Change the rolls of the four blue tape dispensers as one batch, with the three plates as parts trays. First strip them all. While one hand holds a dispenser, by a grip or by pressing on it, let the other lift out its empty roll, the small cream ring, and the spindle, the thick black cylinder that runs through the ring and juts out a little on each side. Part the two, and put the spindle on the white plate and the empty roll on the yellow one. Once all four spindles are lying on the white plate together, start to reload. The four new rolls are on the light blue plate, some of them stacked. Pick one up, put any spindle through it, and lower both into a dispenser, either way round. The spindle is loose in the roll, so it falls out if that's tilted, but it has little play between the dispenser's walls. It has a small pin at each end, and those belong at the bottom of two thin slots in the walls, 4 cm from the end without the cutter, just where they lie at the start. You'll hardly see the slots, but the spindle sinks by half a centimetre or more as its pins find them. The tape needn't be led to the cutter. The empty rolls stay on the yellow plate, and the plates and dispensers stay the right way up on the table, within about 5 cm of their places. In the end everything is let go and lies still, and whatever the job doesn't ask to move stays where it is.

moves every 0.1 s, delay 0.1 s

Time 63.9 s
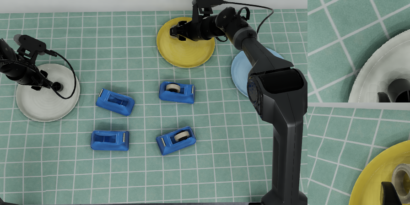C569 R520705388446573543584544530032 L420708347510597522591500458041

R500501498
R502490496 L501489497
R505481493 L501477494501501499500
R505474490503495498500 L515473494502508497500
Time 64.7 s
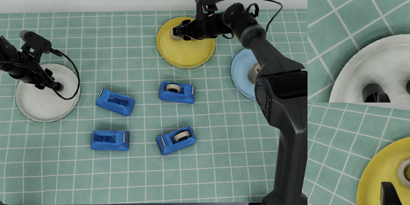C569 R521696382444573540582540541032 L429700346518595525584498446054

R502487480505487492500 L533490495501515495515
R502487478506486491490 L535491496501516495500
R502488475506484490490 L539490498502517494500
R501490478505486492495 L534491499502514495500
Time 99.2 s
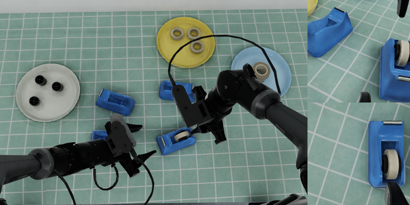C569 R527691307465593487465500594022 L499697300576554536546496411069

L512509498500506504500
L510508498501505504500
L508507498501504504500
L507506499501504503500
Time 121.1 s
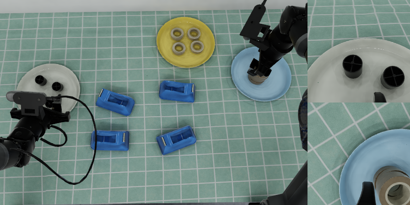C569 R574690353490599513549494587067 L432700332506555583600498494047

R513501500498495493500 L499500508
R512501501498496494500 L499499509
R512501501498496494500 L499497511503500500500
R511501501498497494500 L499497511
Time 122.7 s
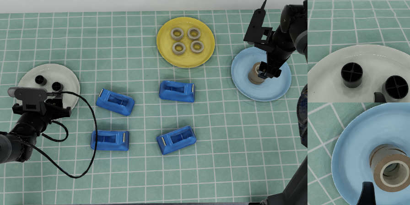C569 R580691352499600507540494591067 L432701336507554584600498493047

hold
R499508500498500500507 L501504508500501501500
R497516501496500501507 L502508515500502501500
R497522502495500501500 L502510519
R497524503496500501500 L503510519500503501500
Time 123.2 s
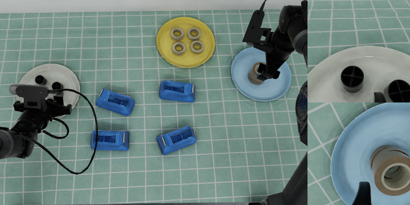C569 R580696353499600503541497591074 L432703340507554584600498493047

R498521502 L503509515
R498518502 L502508512
R498511502 L501505507
R497507501 L501502503
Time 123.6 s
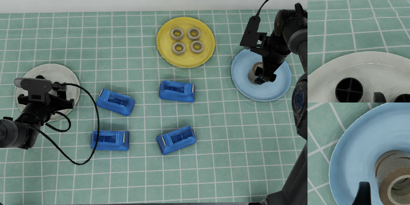C569 R580701353499600500541500591074 L433706344509554584600499490047

R497504500500500500483 L500500501500501500486
R497503499500500500483 L500500500500501500486
R497503499500500500492 L501500500500501500493
R497502499
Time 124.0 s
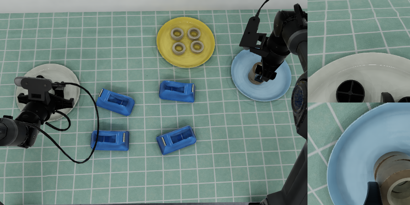C569 R580702353499600500541500591058 L433706344509554584599499490034

R497502499
R498501500
R499501500500500500487 L500500500500500499486
R499500500500500500487 L500500500500500499486
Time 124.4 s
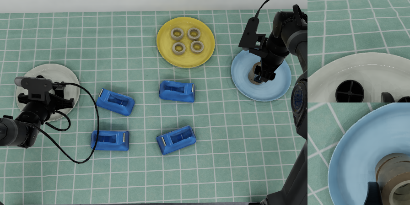C569 R580702353499600500541500591051 L433706344509554584599499489027

R500500500500500500493 L500500500500499499494
R500500500500500500494
R500500500500500500495
R500500500500500500495
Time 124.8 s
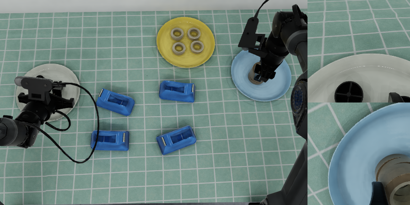C569 R580702353499600500541500591050 L433706345510554584599499489020

R500490499501500499505 L500489499500498498500
R499481497502501498500 L501477498500496497500
R495472494509502496500 L509467493499492491500
R490466492515502494500 L518462488498489485500
R484467489520502494500 L524465485496489480500
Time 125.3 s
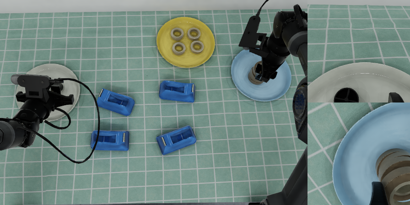C569 R579696350503600507542493590050 L435696343508553585600491496020

R481468489522501495500 L526469483494489478500
R479470486523500497500 L527473483493491478500
R478471485523499498500 L527475483492492477500
R477473485523498501500 L526477483491493477500
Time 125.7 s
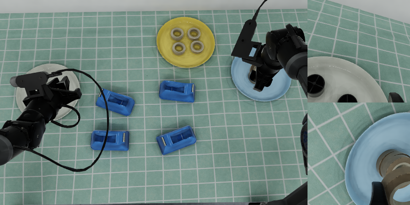C569 R572687344508595530541469586050 L444687338512556582594467509020

R477474486523498502500 L526478484491494477500
R477475486523497505500 L527479484491495477500
R477475486523496506500 L527480484490495478500
R476476486522495508500 L526480484489496478500
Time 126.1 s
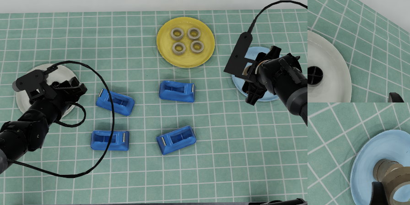C569 R564680338503585552539451578050 L452680334520559578582446520020

R475476486521495509500 L526480484489497478500
R475476486520495511500 L526481484488497478500
R475476486520494512500 L526481483488498478500
R475477485519493513500 L526481483487498479500
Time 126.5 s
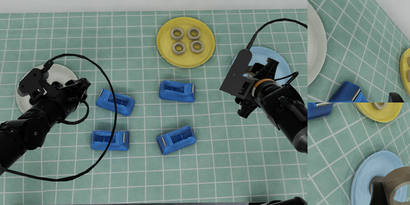C569 R556674332491572569541439568050 L460674330531562572565431532020

R475477485518493514500 L526481483487499479500
R474477485517492515500 L526481484486499479500
R474476485516492516500 L526481483486500479500
R474476484515491516500 L526481483486501480500
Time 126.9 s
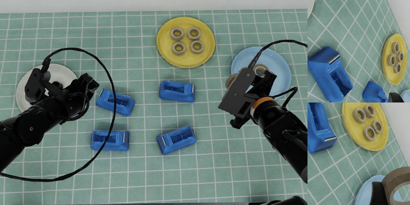C569 R548669327475556579545434561050 L468669325543564564546424545020

R473476484514490517500 L525481483486501480500
R473476483513490518500 L525481483485502480500
R473476482511490519500 L525481483485502480500
R473476482509488519500 L525480483484502481500
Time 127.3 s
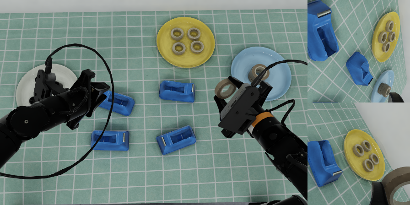C569 R540663321458539582551435557050 L476663321557562553529424558020

R472476481508487519500 L525481483484502481500
R471477480506486519500 L525481483483503481500
R471477480505486518500 L524483483483504482500
R471476481503485518500 L524483484482505482500
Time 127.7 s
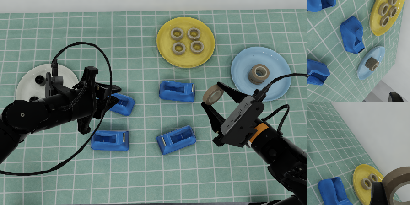C569 R531657315440524576554442560050 L483658317570558543514431571020

R471477480502484518500 L524483484482505482500
R471477480500484517500 L525482483482506482500
R472479481499484516500 L524482483482506483500
R481485488499489511500 L517487487488505488500
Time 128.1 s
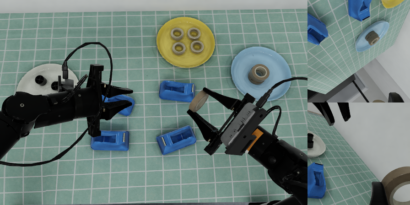C569 R522651308425510565553451569050 L490653313581550529505444583020

R483485489499489509500 L515488488489505489500
R483486491498490508500 L515488489490505490500
R483485492497490508500 L515487488489505489500
R488486496499493507500 L512489490492504492500
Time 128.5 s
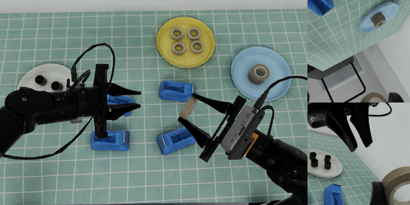C569 R516648304417505555549458577050 L494650311587544522501454589020

R489487498499493506500 L511490490493504493500
R490488499499494505500 L510490491494505493500
R490487499499494505500 L510490491494505493500
R491488500499495505500 L509490491494505493500
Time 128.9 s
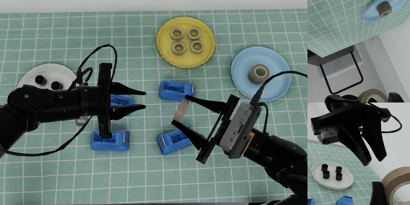C569 R513646303413503549545463581050 L496649310590540517500460592020

R491488500499495505500 L508491491495504494500
R491488500499495504500 L508491491495504494500
R492489500499496504500 L508491492495504494500
R494491501500497503500 L506493492497504495500
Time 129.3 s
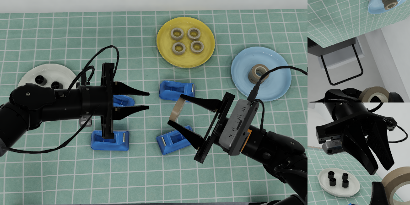C569 R511644302411501545542466584050 L498647309592537514499465594020

R497492501 L505494493498504497500
R498493502 L504495494499503498500
R498494503 L504496494500503498500
R499493503 L503496494500503498500
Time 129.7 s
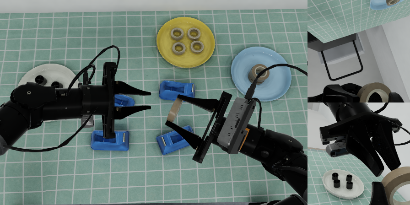C569 R510645302410501543541468585050 L499647309592536513499467594020

R499494502 L503496494500503498500
R500496501 L502497495
L502498497
L501499498
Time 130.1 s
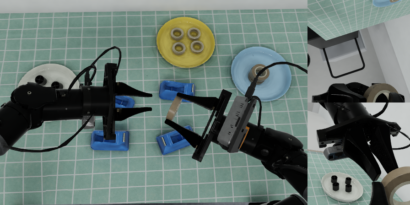C569 R510643302410500543541467585050 L499646307593534511501467594020

hold
hold
hold
L495500501504498503500
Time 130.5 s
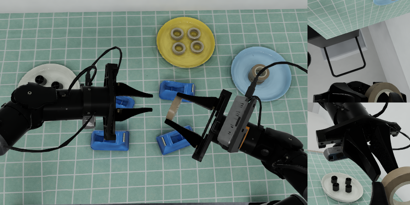C569 R510643302410500543541467585050 L499646307593534511501466594020

L490501503508497505500
L483504505514495509527
L477508506518493512527
L474513508519492514514
L473516509519492516500
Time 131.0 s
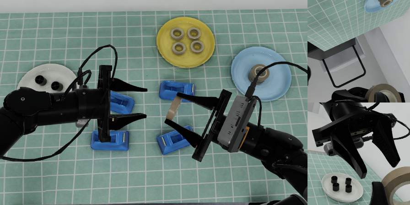C569 R510643302410500543541467585050 L494647308588541522502449586047

L473518509519493517500
L473518509519493517500
L473519510519494517500
L473518511519494517500
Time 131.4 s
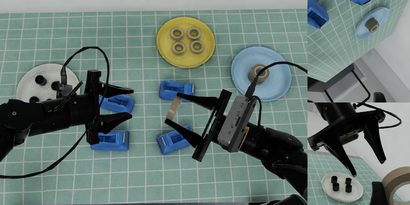C569 R510643302410500543541467585050 L487651309580549534507436576047

L474518511519495518500
L474518510519496518500
L474519510519497519500
L473518510519497519500
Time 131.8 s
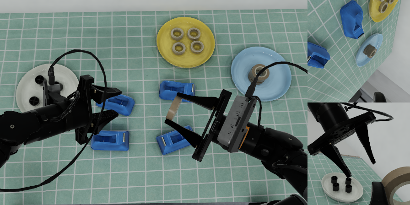C569 R510643302410500543541467585050 L479657312567556548520424562047

L473518510518498519500
L474517511518498519500
L474518511518499520500
L474517511518499520500
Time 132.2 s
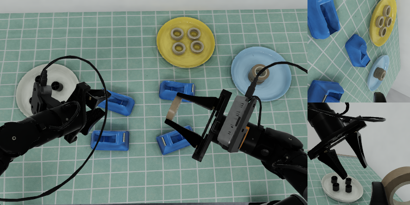C569 R510643302410500543541467585050 L472663314557559557534420550047

L473517511518499520500
L474516511518500521500
L473516512517500521500
L473515512517501521500
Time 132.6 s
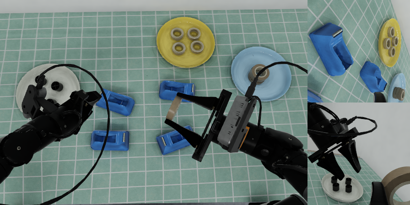C569 R510643302410500543541467585050 L464670317543561567554423535047

L473516512516501522500
L473517512516501522500
L473518513515502523500
L473518513514502523500
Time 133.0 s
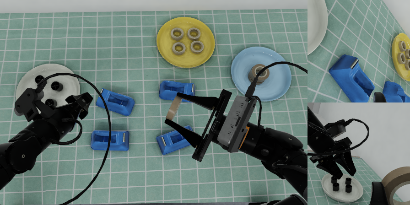C569 R510643302410500543541467585050 L457676320532559574571434522047

L473517513513503523500
L473517513513503523500
L474518513512504523500
L474518512511504523500
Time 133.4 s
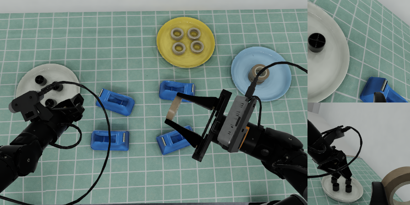C569 R510643302410500543541467585050 L450682323522558579585449514047

L473518513510505523500
L473518513509506524500
L473520514508507524500
L474520514508507523500
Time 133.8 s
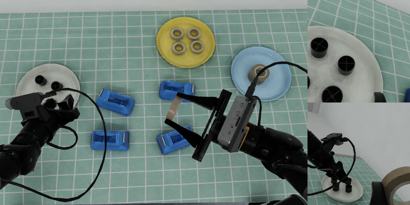C569 R510643302410500543541467585050 L441690326511557581596472506047

L482513510506506516500
L486511509505506513500
L487511510504505511500
L487511510504505510500
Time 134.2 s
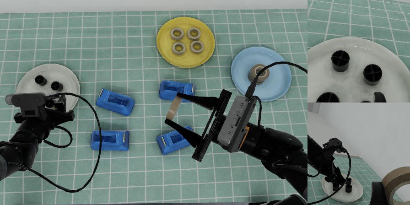C569 R510643302410500543541467585050 L435696330506556582599489500047

L489508509504505508500
L492505508504505507500
L495502506504504504500
L499500507504503502500
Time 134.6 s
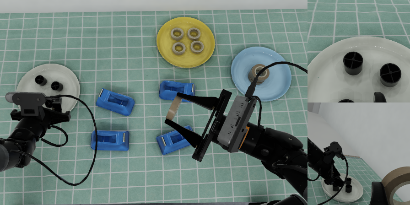C569 R510643302410500543541467585050 L431700332505556582600498495047

L501498508504502501500
L502498510503501500500
L502497512504501500500
L502497512504502499500
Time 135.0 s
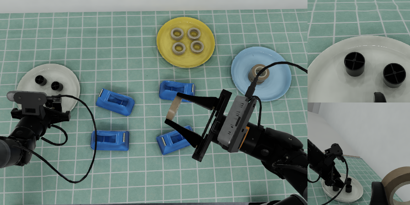C569 R510643302410500543541467585050 L431702333505557582600499495047

L501496509504501499500
L501495507503501499500
L501494505503501499500
L501494504503501499500
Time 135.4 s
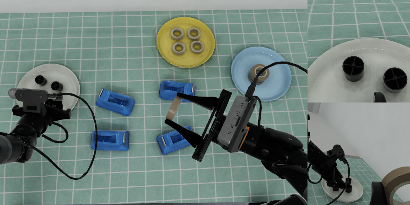C569 R510643302410500543541467585050 L431702335506556583600499494047

L501495503
L501495503
L501496503
L501496502
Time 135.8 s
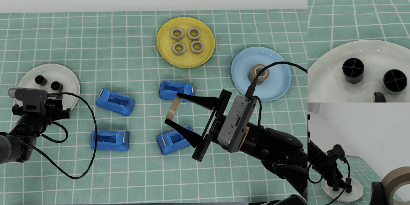C569 R510643302410500543541467585050 L432701335506555583600499493047

L501497502
hold
hold
hold
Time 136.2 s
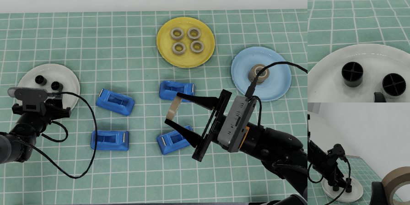C569 R510643302410500543541467585050 L432701336507554584600498493047

hold
L500502503499499497500
L499504507497498494500
L499507512494497489500
L499510514492497487500
L499511509492498489500
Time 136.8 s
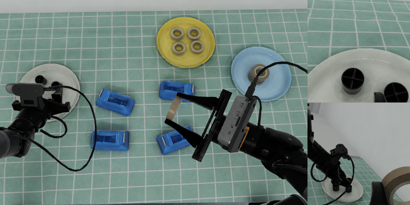C569 R510643302410500543541467585050 L432701340510555583599488496047

L500512506493499492500
L500511505494499495500
L500510505495499496500
L499509504495499497500
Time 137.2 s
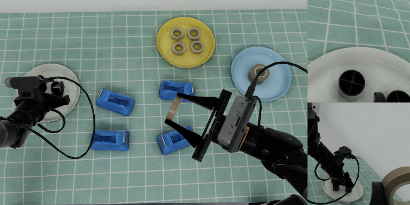C569 R510643302410500543541467585050 L432703343514558580598480498047

L500509504496500498500
L501509504497501500500
L501510504
L500508502
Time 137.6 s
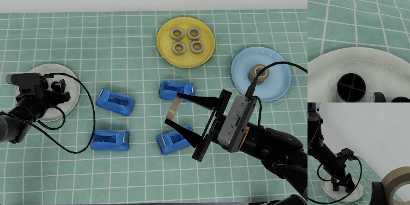C569 R510643302410500543541467585050 L432705345516559579597477498047

L500505501
L500503500
L500503499
L499503499
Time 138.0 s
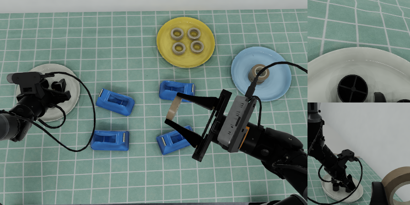C569 R510643302410500543541467585050 L432706346516560579597477498047

L499503499
L499503499
L499503499
L499502499
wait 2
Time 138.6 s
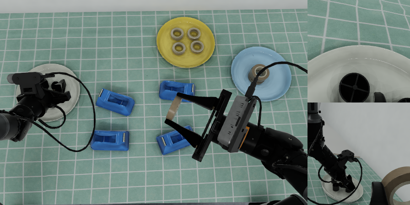C569 R510643302410500543541467585050 L432706345515560578598478498047

hold
L500500498
L500500497
L500500497
L500500498
L500500497500500499486
L500500497500500499486
L500500498500500500493
hold
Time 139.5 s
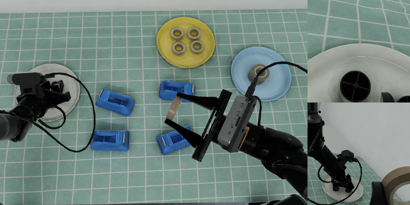C569 R510643302410500543541467585050 L432707345515561578598478498034

hold
hold
L500499500500500499487
L500499500501500500487
L501499500501500500494
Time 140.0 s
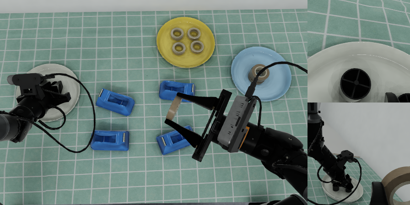C569 R510643302410500543541467585050 L432707345515561578598478498024

hold
hold
hold
L499493500500500500507
L499487500
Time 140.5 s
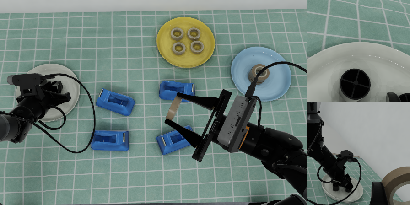C569 R510643302410500543541467585050 L432706345515560579598478498025

L499484499
L500485499
L499490500
L499495502
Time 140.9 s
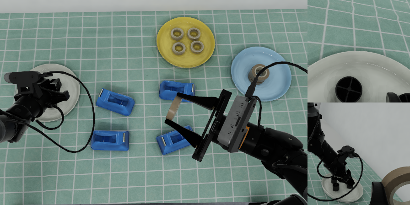C569 R510643302410500543541467585050 L433701344516560579598478497025

L498498503
L498499503
L498499503
L499498503
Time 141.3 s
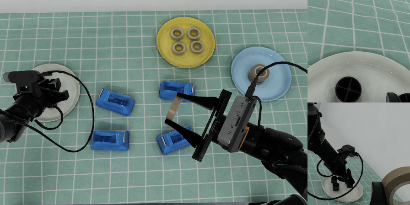C569 R510643302410500543541467585050 L432701344516560578598478497025

L499499502
hold
hold
hold
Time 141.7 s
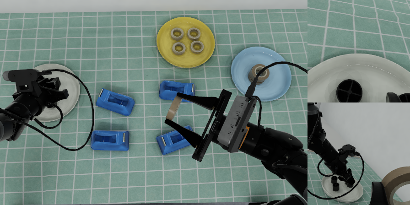C569 R510643302410500543541467585050 L432700344515560578598478498025

hold
L506490497500496497500
L513479493499492494500
L521473488498489489500
L526474483496489486500
L524480483495490486500
